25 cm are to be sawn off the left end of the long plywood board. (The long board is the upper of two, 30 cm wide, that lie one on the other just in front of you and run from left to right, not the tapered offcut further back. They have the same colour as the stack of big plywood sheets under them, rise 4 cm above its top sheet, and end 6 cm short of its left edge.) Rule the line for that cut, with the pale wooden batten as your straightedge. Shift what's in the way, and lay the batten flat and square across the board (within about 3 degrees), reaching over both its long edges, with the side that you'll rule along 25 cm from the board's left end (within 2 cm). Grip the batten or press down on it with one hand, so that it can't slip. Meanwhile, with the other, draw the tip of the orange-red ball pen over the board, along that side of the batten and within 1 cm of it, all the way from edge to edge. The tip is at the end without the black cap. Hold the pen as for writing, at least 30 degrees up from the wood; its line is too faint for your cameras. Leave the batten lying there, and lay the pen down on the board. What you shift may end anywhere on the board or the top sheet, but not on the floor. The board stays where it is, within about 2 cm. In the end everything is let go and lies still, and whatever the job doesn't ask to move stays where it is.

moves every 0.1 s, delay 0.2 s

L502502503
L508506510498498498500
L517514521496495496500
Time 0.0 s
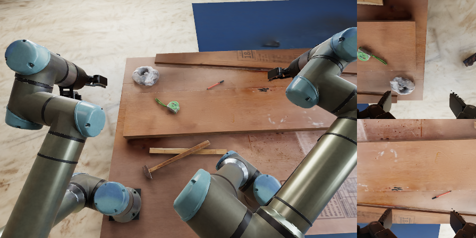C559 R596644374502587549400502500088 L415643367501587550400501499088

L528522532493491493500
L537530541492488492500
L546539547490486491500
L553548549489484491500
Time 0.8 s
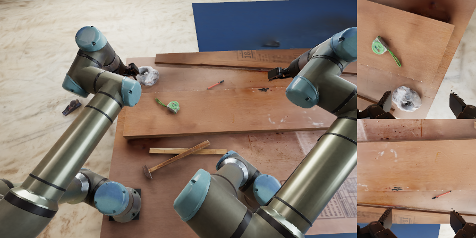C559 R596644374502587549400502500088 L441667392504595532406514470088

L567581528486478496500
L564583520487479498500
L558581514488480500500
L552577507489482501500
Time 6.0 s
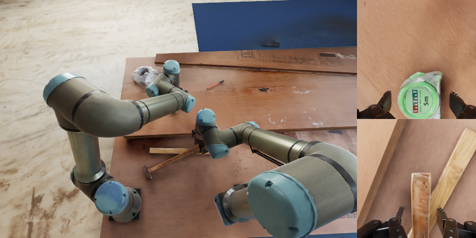C559 R523745343500600500543500410052 L488737406500600500439500421088

R500502500500499499460 L499502500500499500460
R500502500500500500460 L500501500500500500460
R500500501501500500467 L500501500500500500460
R500500500501500500470 L500500500500500500460
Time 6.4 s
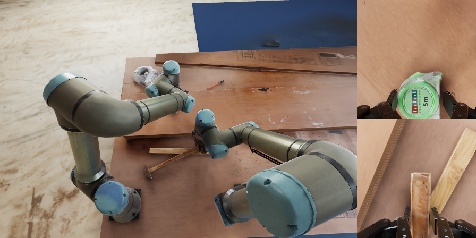C559 R523745343500600500544499410032 L488738406500600500440500420068

R500500500500500500470 L500500500500500500460
R500494500500500500470 L500494500500500500460
R500488500 L500488500
R500487501 L500487500
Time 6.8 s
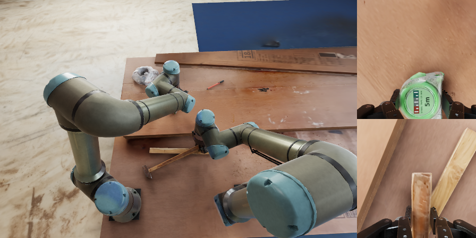C559 R523745343500600500543500410030 L488738406500600500440500420064

R500493501 L500491501
R500498501 L500496501
L501497501
L501497501
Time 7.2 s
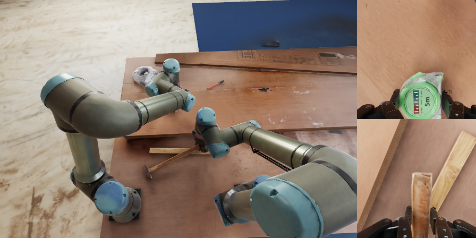C559 R523742343500600500544500410030 L488735406500600499440499420064

L501498501
L500498501
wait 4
R502500496500502500490 L506499501500502500490
R503499491500504500490 L512498502500504500490
R505500487500505500490 L517498502500506500490
R505500486499505500490 L517500502500506500490
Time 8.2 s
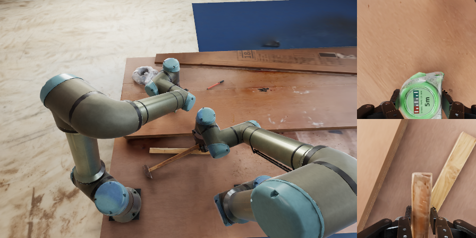C559 R523742343500600501543500410030 L489734406500600500439500421064

R506501486499505500490 L517500502500506500490
R506500486499505500490 L517500502500505500490
R506501486500505500490 L516500502499505500490
R505500487500505500490 L516501502499505500490
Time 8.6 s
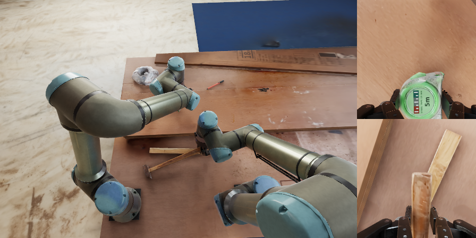C559 R525741338500600500537500407030 L495733407500600500433501425064

R505501486500505500490 L516501502499506500490
R504500487499505500490 L517501502500507501490
R504501486499505500490 L517500502500507501490
R504501486499505500490 L517500502500507501490
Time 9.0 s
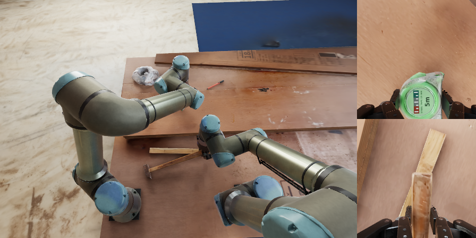C559 R526741334500600501531501405030 L500733408501600500429500430064

R504501485500505500490 L516500502500507500490
R504501485500505500490 L516501502500507500490
R502501489500504500490 L511501501500505500490
R502502489499504500490 L512502501499505500490
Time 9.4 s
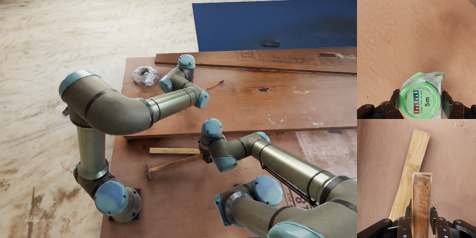C559 R528741329500600501525500403030 L506732409500600501423500436064

R502502489499504500490 L513502501499507500490
R503502485499505500490 L517502502499509500490
R503502485500505500490 L517502502500509501490
R502502488500504500490 L514502502500507501490
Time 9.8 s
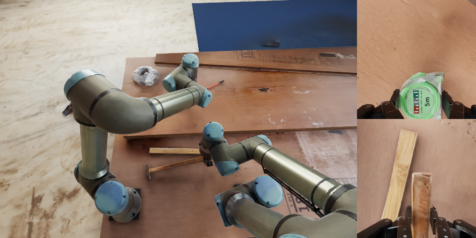C559 R528741326500600500521500402030 L510732410501600500419501441064

R502504489500504500490 L513504502500508501490
R502505488499504500490 L513505501499510500490
R502505488499504500490 L514505501499511500490
R501506489499503500490 L512508501500510500490
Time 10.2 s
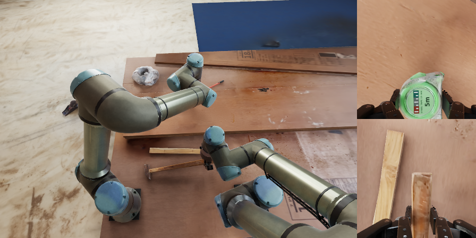C559 R529742322500600501514501401030 L516732411500600500413500451064

R501508490500503500490 L510511501500508500490
R501511492 L507513501500505500490
R501512494 L504513499
R501511496 L502510499
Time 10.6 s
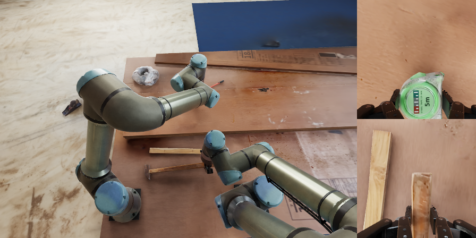C559 R530744318500600501510501401030 L520734412500600500408501461064

R500509497 L501509499
R500505498499501500526 L500506499500500501524
R500502498499501500526 L500504499500500501524
R501500498499501500526 L499502499500500500524
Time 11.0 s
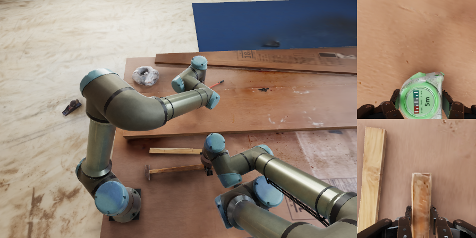C559 R530747318500600501510501400031 L521737412501600500407501462064

R500500499500500500517 L499502499499500500519
R500494499 L499496499499500500505
R500488500 L500489499
R501488500 L500489499
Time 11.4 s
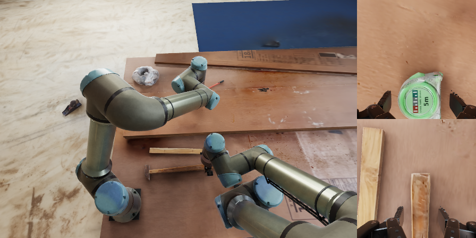C559 R530747317500600500509500400056 L521737412500600500407500462088

R500490500 L503489503
R500490499 L505491506
R500487501499501500500 L508491510500502500500
R501487503499502500500 L508495510500504500500
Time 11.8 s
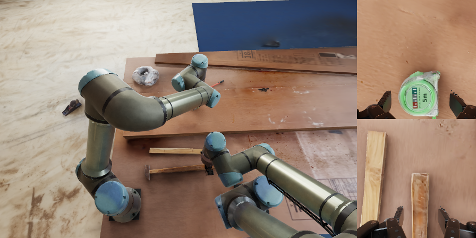C559 R530743317500600501509501400057 L521734412500600500407500462088

R502490508500504500500 L509497512500509500500
R503493511500505500500 L509498511500512500500
R504497514500504500500 L509499512500513500500
R504499515500503500500 L509499512500512500500
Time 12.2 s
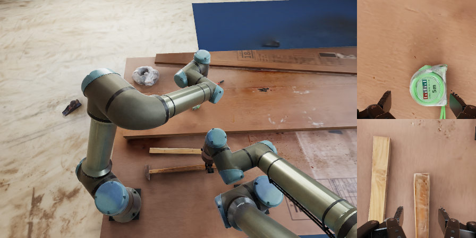C559 R530739319500600500506500400057 L524731416500600500405500469088

R504500516500502500500 L509499513500512500500
R503500514 L508499512500511500500
R503500514500502500500 L508500512500511500500
R503501513 L509501512500510500500
